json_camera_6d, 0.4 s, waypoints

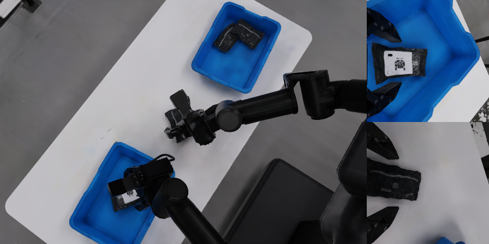R -10 0 1342, -26 -9 96, 84 -52 18, 104. L -177 245 1257, -40 43 81, -40 -88 26, 92. Camera 1298, 0 -28 -96
{"right": {"position": [-0.010, 0.000, 1.342], "rotation": [-0.482, -0.852, -0.204, 0.838, -0.516, 0.176], "gripper": 0.104}, "left": {"position": [-0.177, 0.245, 1.257], "rotation": [-0.824, 0.220, -0.522, -0.400, -0.878, 0.263], "gripper": 0.092}}

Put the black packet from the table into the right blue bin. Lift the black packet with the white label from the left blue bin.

{"right": {"position": [-0.012, 0.004, 1.348], "rotation": [-0.482, -0.853, -0.202, 0.837, -0.516, 0.181], "gripper": 0.104}, "left": {"position": [-0.178, 0.247, 1.267], "rotation": [-0.824, 0.218, -0.523, -0.398, -0.879, 0.261], "gripper": 0.090}}
